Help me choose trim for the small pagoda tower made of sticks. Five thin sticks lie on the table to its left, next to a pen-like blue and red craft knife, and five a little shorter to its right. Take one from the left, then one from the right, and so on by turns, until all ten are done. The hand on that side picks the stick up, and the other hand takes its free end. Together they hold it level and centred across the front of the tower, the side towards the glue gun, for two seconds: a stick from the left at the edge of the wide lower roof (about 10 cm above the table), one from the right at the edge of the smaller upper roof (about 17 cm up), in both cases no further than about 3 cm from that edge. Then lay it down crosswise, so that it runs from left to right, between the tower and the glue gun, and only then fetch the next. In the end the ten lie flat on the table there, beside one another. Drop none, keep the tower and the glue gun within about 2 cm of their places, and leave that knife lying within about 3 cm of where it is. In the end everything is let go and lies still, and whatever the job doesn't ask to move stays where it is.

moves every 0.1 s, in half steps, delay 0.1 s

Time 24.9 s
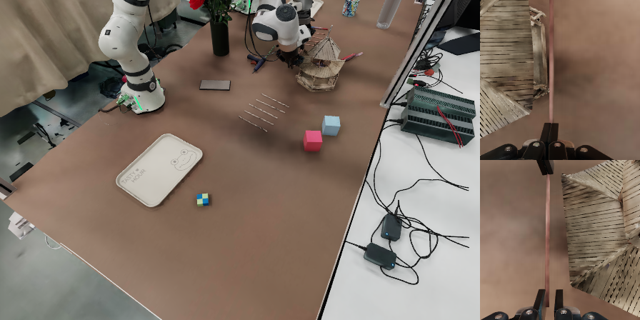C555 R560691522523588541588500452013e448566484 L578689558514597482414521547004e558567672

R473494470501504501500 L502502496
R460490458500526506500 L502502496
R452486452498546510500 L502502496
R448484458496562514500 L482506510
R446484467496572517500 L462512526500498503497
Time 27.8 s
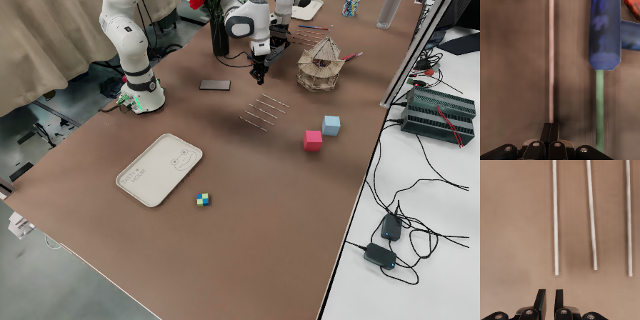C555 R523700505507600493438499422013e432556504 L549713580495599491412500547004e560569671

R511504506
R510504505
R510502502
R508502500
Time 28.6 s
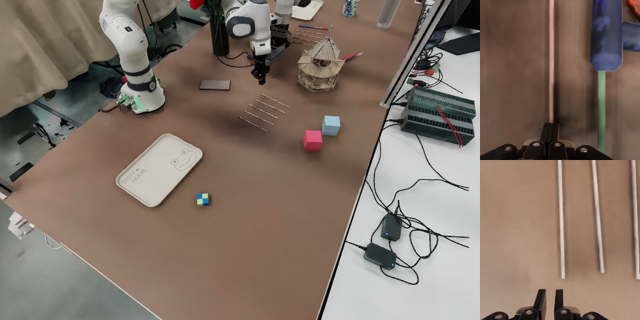C555 R525701506508599493437500422013e432557505 L550713580495599491412500547004e560569671

hold
R502510485501498501513 L500500500501500499514
R509522471501498501513 L500500500501500499510
R512540462500498500511 L501480501501500499509
R516552458 L504458504
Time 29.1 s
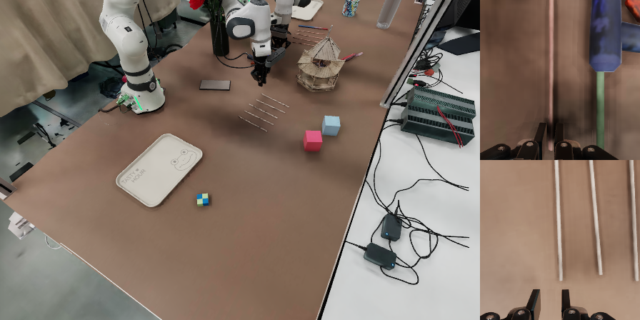C555 R525702504508599493436500423025e434558505 L549713580495599491412500547013e560568671

R514552471 L509436513
R511548482 L513418526
R510536493 L518424535
R507526499 L518440543
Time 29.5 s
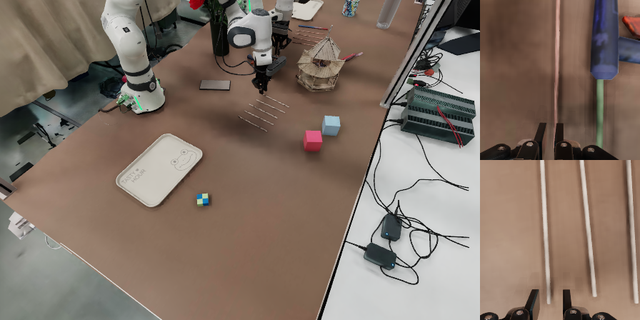C555 R526710499508599492436499423026e439562506 L550705578495599489411500546013e559566674

R507516499 L509462543
R504510499 L502478538
R504506499 L498486534504504502500
R504506499 L497490530
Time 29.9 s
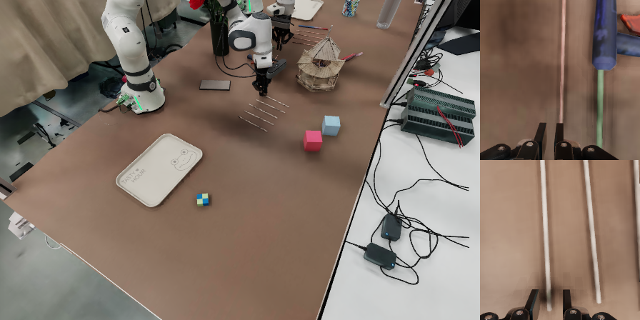C555 R526712499508599492436499423026e441563507 L551702580496599490411501546013e558562678

R503506497 L500490527
R503506497 L502490523
R503506497 L502490514
R503506497 L501492507
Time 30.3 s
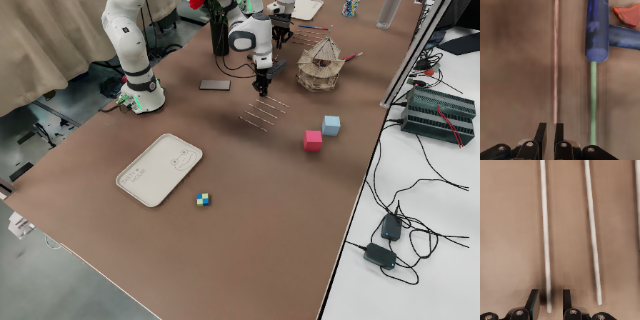C555 R526713499508599492436499423026e441564507 L551701583494599491412499547013e557561679

R503508497 L500496503
R503508497
R501506499
R501504499 L500502497
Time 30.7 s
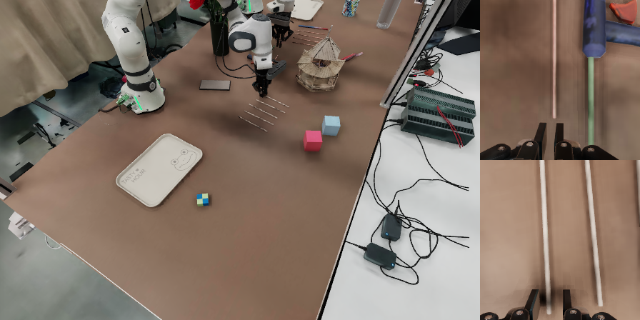C555 R526714499508599492436499423026e442564507 L551700584495600491412500547013e556560680

L500502497
L500502497
L500502497
L499502496
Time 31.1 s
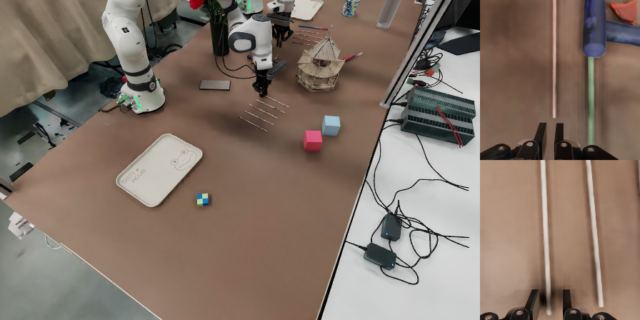C555 R527714499508599492437499423026e442564507 L551700584495600491412500547013e556560680

L499502496
L499502496
L499502496
L499502496
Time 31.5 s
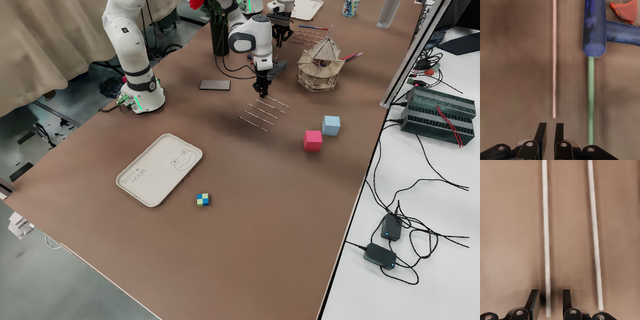C555 R527714499508599493437500422026e442564506 L552700584495600491412500547013e556560680

L499502496
L499502496
L499502496
L499502496
L499502496
L499502496
L500502497
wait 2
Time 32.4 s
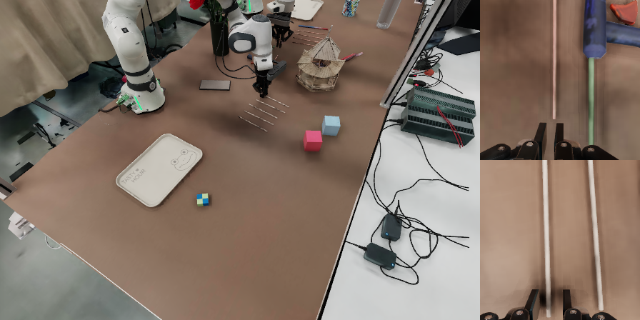C555 R527714499508599493437500422026e442564506 L551701584495599491412500547013e556560680

hold
hold
R500502500
R500504500
R500504500
R500506500
R500508500
R500510500
R500500500
hold
hold
hold
hold
R500498500
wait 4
R500498500500500500474 L501494501500500500514
R500498500500500500474 L504486502500500500514
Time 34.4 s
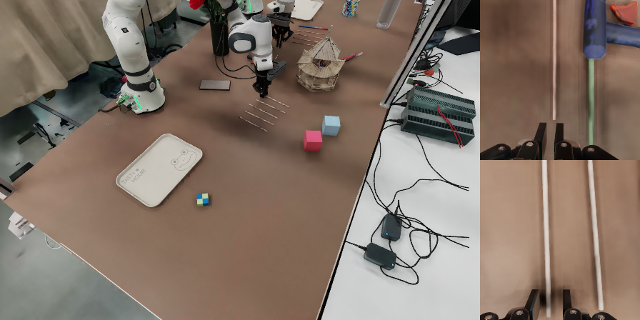C555 R527714499509599493437500422024e442564506 L551701584495599491412499547016e557560680

R500498500500500500476 L510474502497500500511
R499500499500500500486 L514462504496498501500
R490476504500498500495 L521448500493498504500
R481454509500496500500 L529440496491498505500
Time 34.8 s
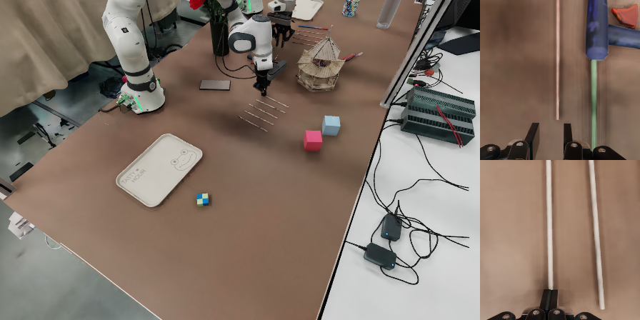C555 R527714500509599493437500422003e441563506 L553698582494599489412500548027e557560682

R472420523496472498500 L536434492487498506500
R460394533493452501500 L540434488485500508500
R457384542491436502497 L542434481484500509500
R458386543491428502497 L544436474481500509500
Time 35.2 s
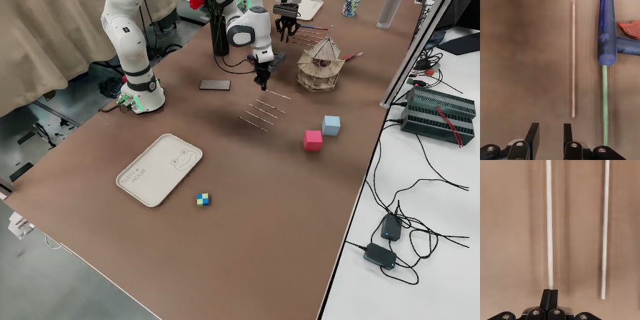C555 R526703504512599491454498411003e435558504 L559689580490598482412499548027e558558687

R468396539490424501497 L543440467480498510500
R478408536490422501497 L542442463480498510500
R493420534489422502497 L541446455479498513500
R504430534489422502497 L539448451478500514500
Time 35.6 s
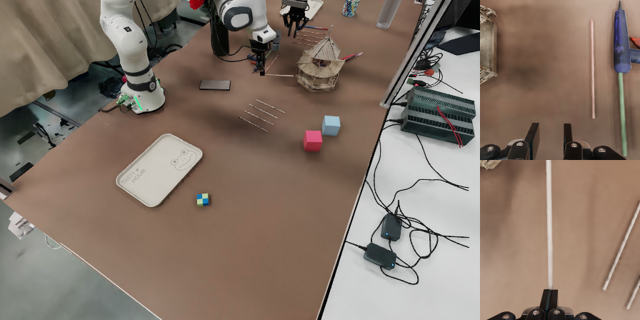C555 R525690511516598492487494401003e426552500 L567682576488596475412501547027e560557692

R519438536487422501497 L538450447478500517500
R532442536487420501497 L538452444478500517500
R548448529487420501497 L539456441481500517500
R558454526486420499497 L537458442482500516500
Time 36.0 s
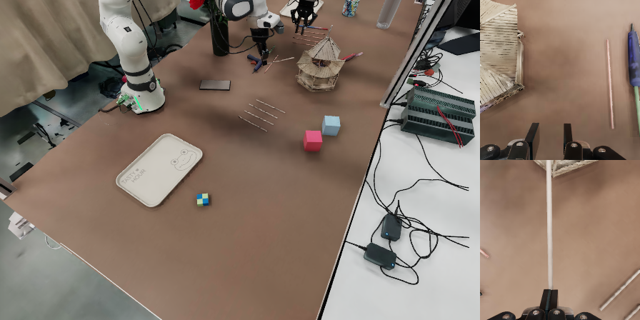C555 R529681518520598495533488406003e422550498 L575674568483592465412502547027e566560694

R573460521486422499497 L531462445488500514500
R581468521486422502497 L527466452492500512500
R598478517486422502497 L521472457495500510500
R614488516486422502497 L516476461497500508500
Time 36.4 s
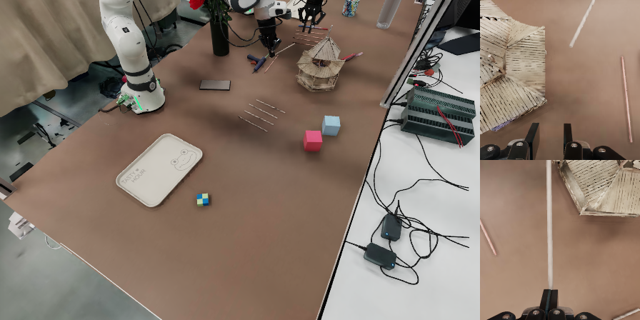C555 R539673521524597497568482429003e425552498 L581669562481589459412502547027e571564694

R627496510489438502497 L512482465498500507500
R634502506493456504497 L510488469501500507500
R617508502496474504497 L508496474
R600512501498488504497 L507502475
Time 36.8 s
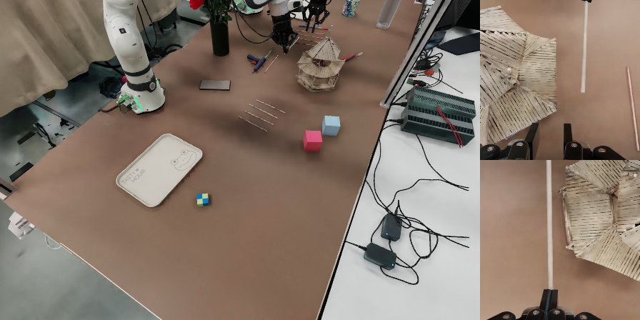C555 R556671521525597499584478451003e434557500 L583667558479589458412501547027e573566693

R574514501498494504497 L499520474
R555512504 L493536474
R535508506 L490542474
R521506505 L492542473
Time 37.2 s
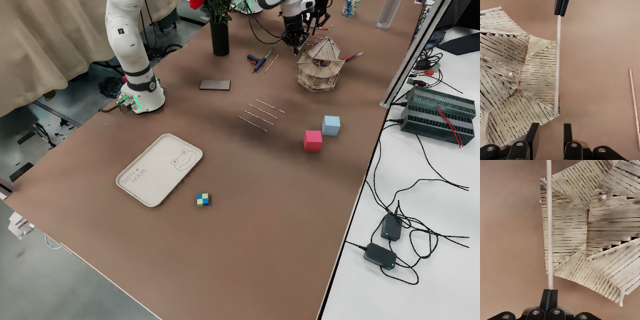C555 R565672521525597499586478453003e441562501 L582671556478589460412500548027e574568690

R511506506 L497532473
R507506505 L500524473
R504506504 L503512479
R504506502 L504506483
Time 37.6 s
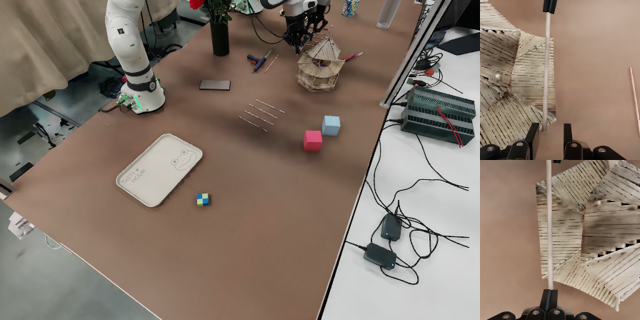C555 R566672521524597499586478453003e442563501 L581675554477589460413499549027e575571687

R504504502 L506500486
L506500486
L505500488
L505500488
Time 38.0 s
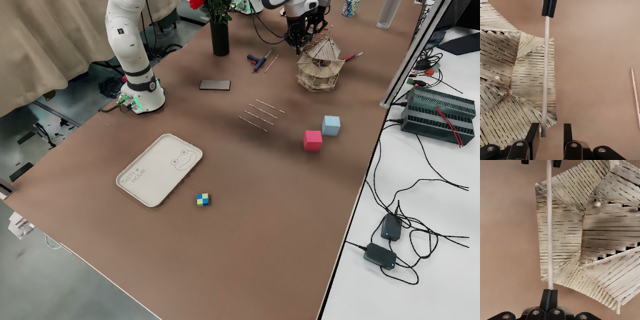C555 R566673521523597499586479453003e443564501 L581675553477589460413499549027e575572686

L503500489
L502500493
L502500496
hold
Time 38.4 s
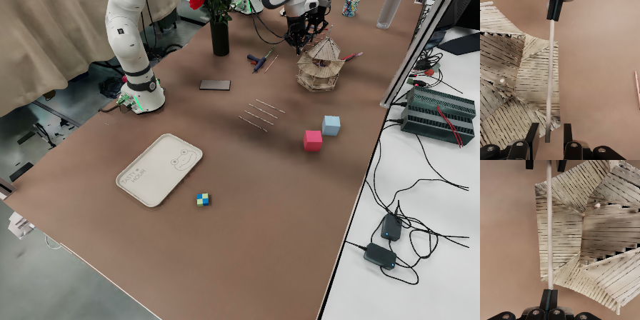C555 R566673521523597499586479453003e443564502 L582675552478589459412499547027e575572686

hold
hold
hold
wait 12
L499500501501502499473
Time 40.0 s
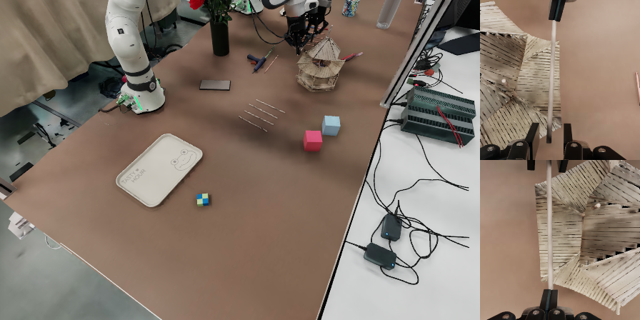C555 R566673521523597499586479453003e443564502 L582675552478589459412499547027e575572686

L499500501501502499473
L499500501500500500476
L499500501500500500486
L499500501500500500495
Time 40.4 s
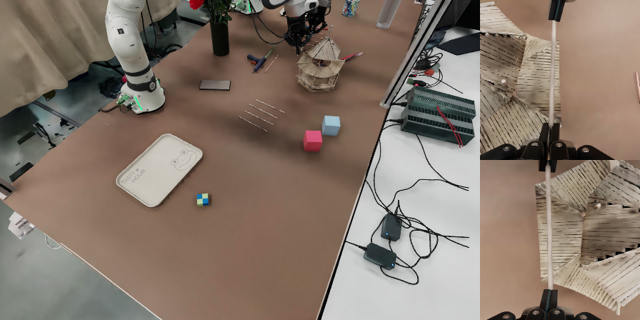C555 R566673522523597499586479454003e443564501 L582675552478589459412499547005e575572686

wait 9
R504500496 L506500500
R509500495 L510500496
R516500491 L517500492
R523500487 L525500489
R526502484 L526502487
R526504484 L528504489
R523508490 L523508493
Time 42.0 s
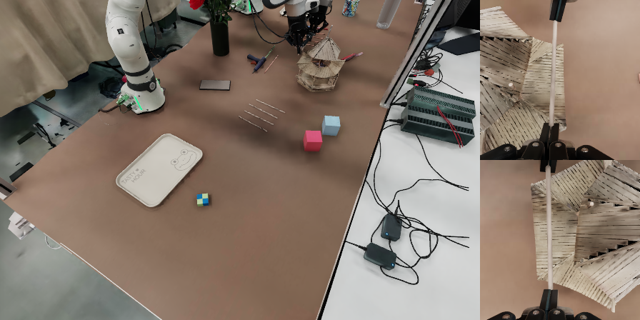C555 R568671520524597499586479453003e443564501 L583674550479588458411501546005e575572685

R519510494 L519510497
R516512497 L516512499
R514512498 L514512501
R514512498 L515512502
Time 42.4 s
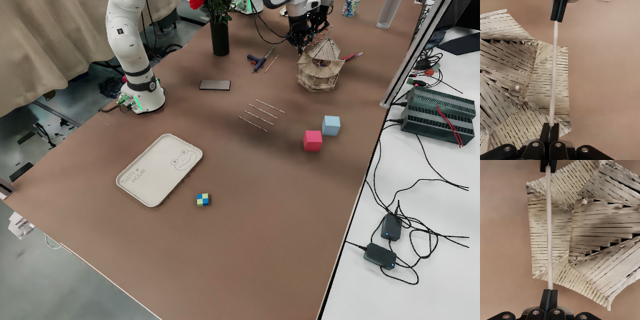C555 R568671519524597500586479453003e444564501 L584674550479588458411500546005e576573685

R514512498 L514510504
R513510499 L511510503
R507506499 L506506503
R503504497 L503502503
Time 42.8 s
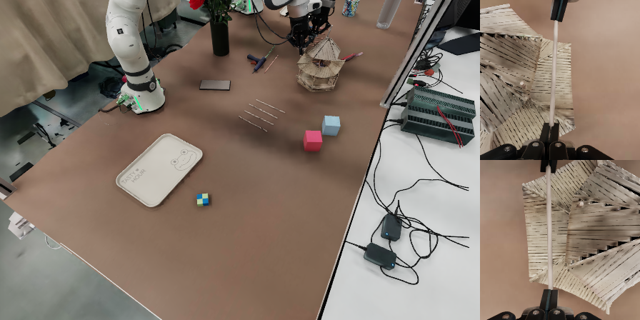C555 R570672519523597500586479453003e445565501 L586676550478588459411499546005e576574684

hold
hold
L497498503
L497498503
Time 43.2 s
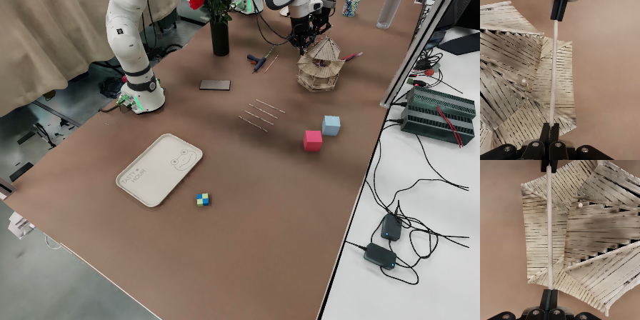C555 R570673519523597499586479454003e446566501 L586676550477588459412499547005e577575684

L497498503
L497498503
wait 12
L499498501500500500514
L499500501500500500509
L500500500500500500508
